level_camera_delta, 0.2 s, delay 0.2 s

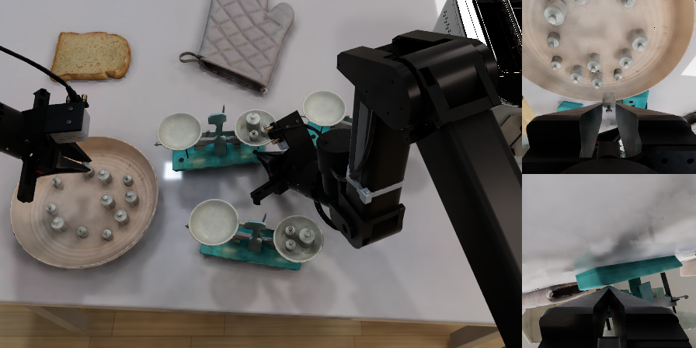R 8 681 396, -66 45 60, -73 -22 -64, 0. L -256 602 338, 56 83 5, -8 0 100, 14. Camera 711, 1 88 47, 100 -1 0

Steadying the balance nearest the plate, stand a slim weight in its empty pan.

R505514492494501497500 L587446549498498498494
